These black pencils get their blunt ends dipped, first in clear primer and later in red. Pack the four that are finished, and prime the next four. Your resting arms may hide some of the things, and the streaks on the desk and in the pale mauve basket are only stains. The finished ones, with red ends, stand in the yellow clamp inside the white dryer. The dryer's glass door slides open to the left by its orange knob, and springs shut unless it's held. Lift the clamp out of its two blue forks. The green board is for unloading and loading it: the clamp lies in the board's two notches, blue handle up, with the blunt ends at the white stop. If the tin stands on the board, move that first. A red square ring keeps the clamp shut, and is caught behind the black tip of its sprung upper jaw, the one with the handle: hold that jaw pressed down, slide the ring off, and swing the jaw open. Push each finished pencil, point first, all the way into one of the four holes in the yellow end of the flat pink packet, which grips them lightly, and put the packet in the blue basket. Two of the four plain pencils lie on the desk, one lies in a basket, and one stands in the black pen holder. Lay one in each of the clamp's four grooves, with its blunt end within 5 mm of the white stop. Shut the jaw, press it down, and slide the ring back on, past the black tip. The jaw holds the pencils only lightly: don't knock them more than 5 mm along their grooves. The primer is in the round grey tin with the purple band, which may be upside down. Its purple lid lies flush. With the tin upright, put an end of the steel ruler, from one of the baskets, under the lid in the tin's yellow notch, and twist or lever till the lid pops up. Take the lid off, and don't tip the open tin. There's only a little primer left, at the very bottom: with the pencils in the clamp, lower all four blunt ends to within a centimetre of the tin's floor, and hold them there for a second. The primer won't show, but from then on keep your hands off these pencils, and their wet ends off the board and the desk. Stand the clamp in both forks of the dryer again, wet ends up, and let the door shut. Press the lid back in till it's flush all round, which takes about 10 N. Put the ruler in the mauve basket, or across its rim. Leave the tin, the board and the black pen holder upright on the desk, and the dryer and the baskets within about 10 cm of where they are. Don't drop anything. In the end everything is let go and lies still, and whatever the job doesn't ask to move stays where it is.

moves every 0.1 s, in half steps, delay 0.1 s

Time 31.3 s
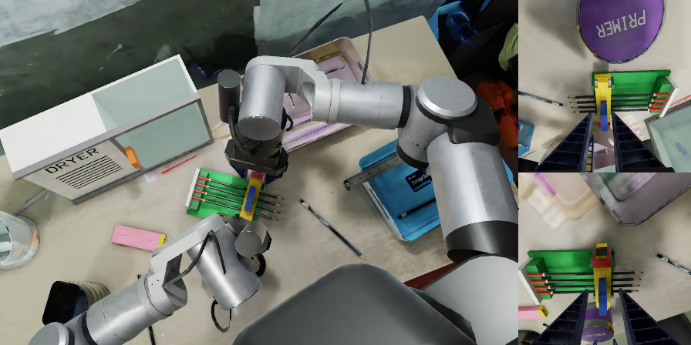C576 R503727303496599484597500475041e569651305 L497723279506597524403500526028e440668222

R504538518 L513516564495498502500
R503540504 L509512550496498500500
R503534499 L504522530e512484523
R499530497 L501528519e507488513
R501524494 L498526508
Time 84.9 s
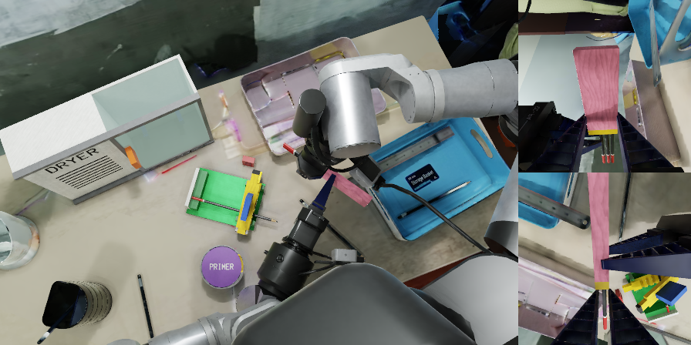C576 R532709306503600498440500420014e598630305 L542709300552500585500600500040e453685209

R447468521
R443466521
R438480521503498504500
R429494518
R423500519
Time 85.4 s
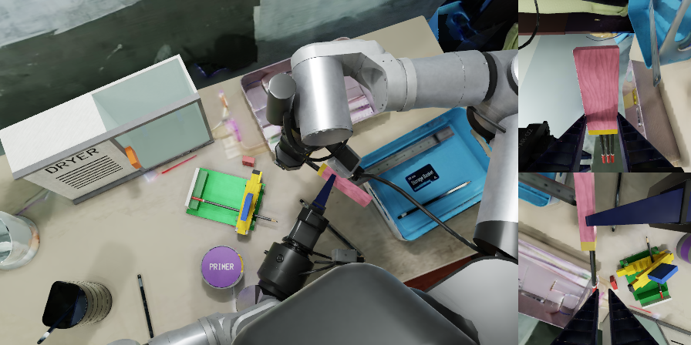C576 R521704309503600498440500420014e587631308 L542709300552500585500600500040e453685209

R429512504502494501500
R434524491502488501500
R437528481501486503500
R443532475503484504500
R448538469503482504500
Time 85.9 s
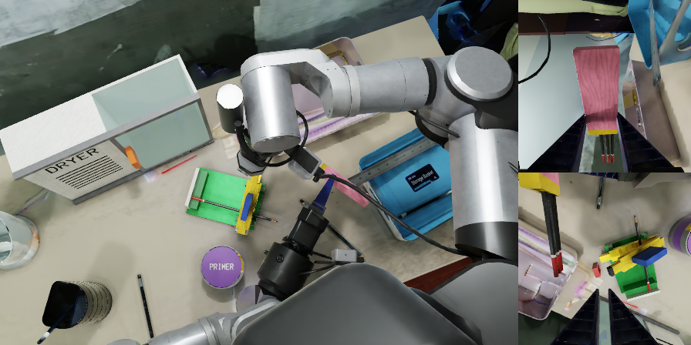C576 R504710307502600498447500415014e572637309 L542709300552500585500600500040e453685209

R451542464501482503500
R472524480502490501500
R473526478502490501500
R461536472502486501500
R457540462499482502500
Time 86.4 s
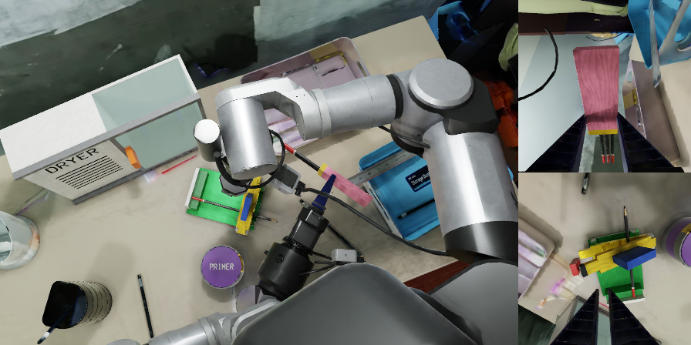C576 R495718300502600499459500409014e563642307 L542709299552500585500600500040e453685209

R472524480501490503500
R475520486502492501500
R475522484502492501500
R475520484501492503500
R479514488501494503500
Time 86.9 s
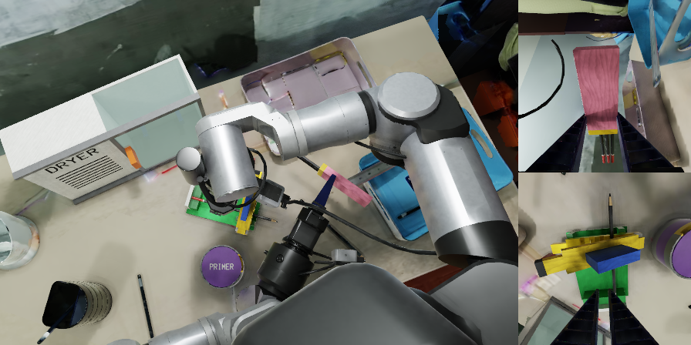C576 R488726293501600499469499405014e555647305 L542709299552500585500600500040e453685209

R482512490502494501500
R486510492
R487506495501496503500
R486506497
R489506496502496501500
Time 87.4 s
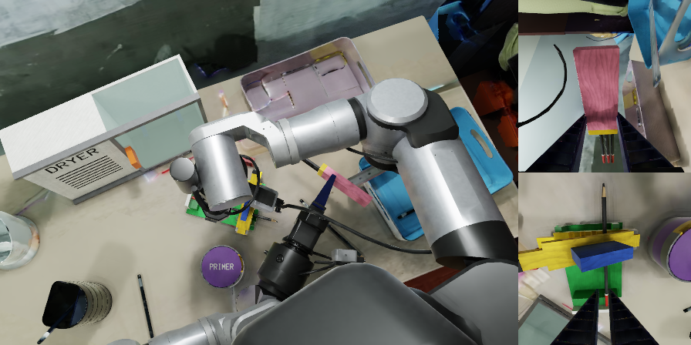C576 R485728291500600499472499404014e553648303 L542709299552500585500600500040e453685209

R489508494
R489504496
R491500500
R494498503
R494498503
